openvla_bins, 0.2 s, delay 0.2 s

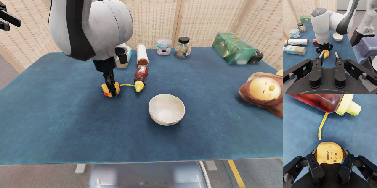R -125 -24 497, 6 72 69, 28 65 -71, 64. L -344 -185 284, 84 39 38, -1 70 -71, 30. Camera 357, -3 -70 -72

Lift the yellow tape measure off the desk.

125 127 128 127 129 129 72 128 128 128 128 128 128 90
